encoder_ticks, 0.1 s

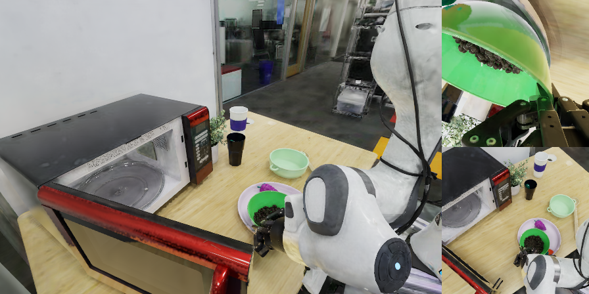R joints 16 19 28 -146 -97 126 127, 413 216 59, 67 -34 -66, 13 93 -34, 6. Camera 273 581 554, 50 -69 -53, -81 -58 0
2225,2259,2367,392,940,3483,3494,6

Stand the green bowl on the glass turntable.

2207,2164,2388,363,1009,3521,3423,0
